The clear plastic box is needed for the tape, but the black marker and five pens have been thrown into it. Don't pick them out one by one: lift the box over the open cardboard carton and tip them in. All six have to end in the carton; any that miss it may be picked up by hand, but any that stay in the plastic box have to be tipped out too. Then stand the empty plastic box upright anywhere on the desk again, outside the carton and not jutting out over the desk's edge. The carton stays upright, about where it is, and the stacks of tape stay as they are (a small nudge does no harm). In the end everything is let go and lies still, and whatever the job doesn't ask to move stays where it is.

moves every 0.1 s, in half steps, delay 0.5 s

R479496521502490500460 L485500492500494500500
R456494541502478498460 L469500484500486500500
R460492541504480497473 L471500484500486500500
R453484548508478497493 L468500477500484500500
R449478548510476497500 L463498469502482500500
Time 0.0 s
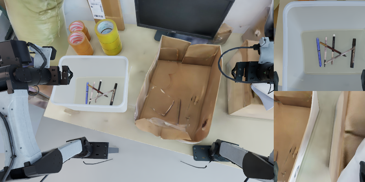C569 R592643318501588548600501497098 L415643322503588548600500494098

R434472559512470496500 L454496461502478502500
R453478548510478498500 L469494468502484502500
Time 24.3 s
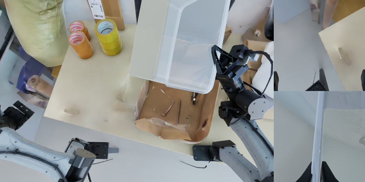C569 R545604318443439555465578551010 L379645278460586531563501578098

R447462498526510484491
R441464497527508480491
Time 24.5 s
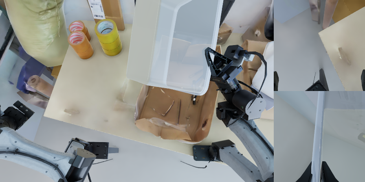C569 R539602316438440551469578554010 L379645278460586531563501578098

R439462497529508479491
R445460496530508481491
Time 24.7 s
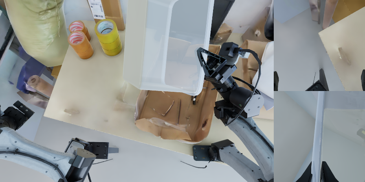C569 R535601315435441547472577557010 L379645278460586531563501578098

R440460493533508481491
R434460492535506478491
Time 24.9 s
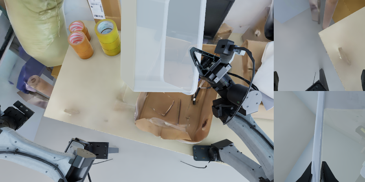C569 R527599315428445542478576561010 L379645278460586531563501578098

R443460495534508483491
R438464493535506480491
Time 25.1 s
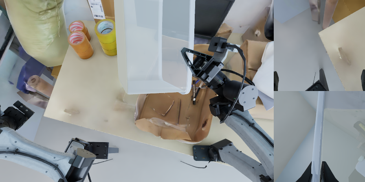C569 R521599315423449539482575564010 L379645278460586531563501578098

R434470492537506478491
R441470495536508482491
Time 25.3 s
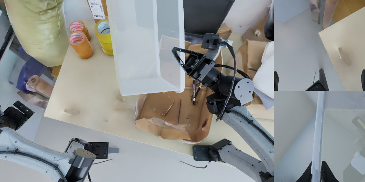C569 R517598315420452536485574566010 L379645278460586531563501578098

R436478492535506480491
R432484490537506478491
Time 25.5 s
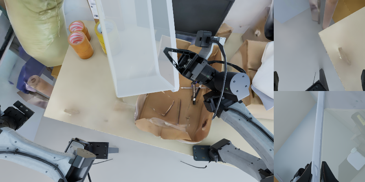C569 R509597314415457530490570570010 L379645278460586531563501578098

R440482491535506480491
R436490490539504478491
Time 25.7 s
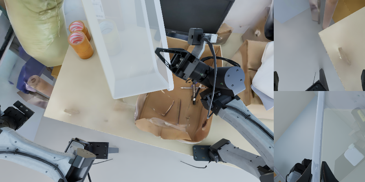C569 R505597314412461528492568573010 L379645278460586531563501578098

R434498490541504478491
R440494491539504480491
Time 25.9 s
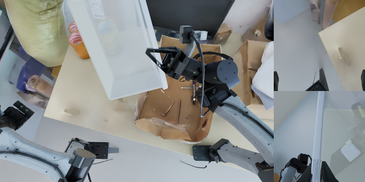C569 R499597313409466524496565576010 L379645278460586531563501578098

R437504487539502480491
R437508487541502478491
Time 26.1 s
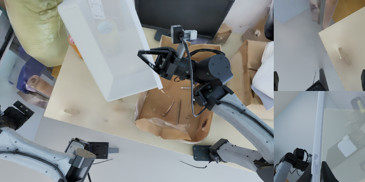C569 R492599313406472521499563578010 L379645278460586531563501578098

R444504488540502482491
R444510490541504480491
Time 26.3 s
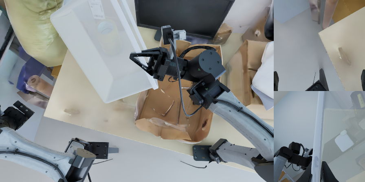C569 R487601312404479519503559580010 L379645278460586531563501578098

R444516492541504480491
R449510496542504482491
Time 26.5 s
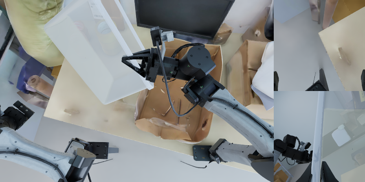C569 R480605311402489515506555583010 L379645278460586531563501578098

R447516496544504481491
R446522494543502479491
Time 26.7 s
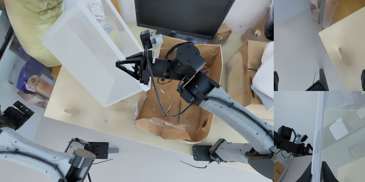C569 R475610309401497511508552585010 L379645278460586531563501578098

R448518494544502481491
R446522494544500481491
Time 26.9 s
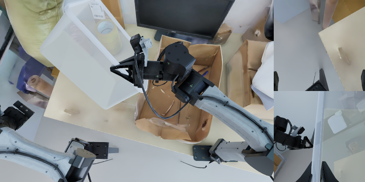C569 R471614308401505510511548587010 L379645278460586531563501578098

R445526496544498481491
R447522498542498483491
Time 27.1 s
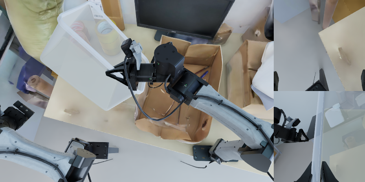C569 R467619307401513509514543589010 L379645278460586531563501578098

R447526498542498483491
R447530498542496482491
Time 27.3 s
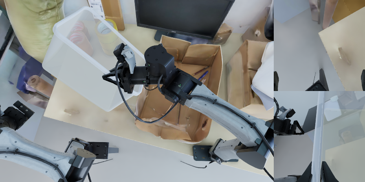C569 R463623306402519509516539591010 L379645278460586531563501578098

R449526500542496483491
R447530500542496482491
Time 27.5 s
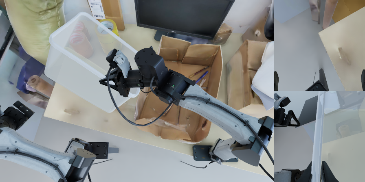C569 R460629305404527508517534592010 L379645278460586531563501578098

R449534498539494480491
R453530499537494480491
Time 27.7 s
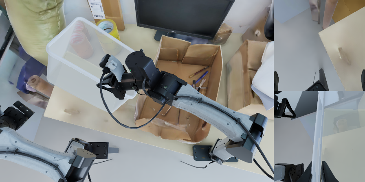C569 R456634304406535508519529594010 L379645278460586531563501578098

R457538496537494478491
R461546496535494476491
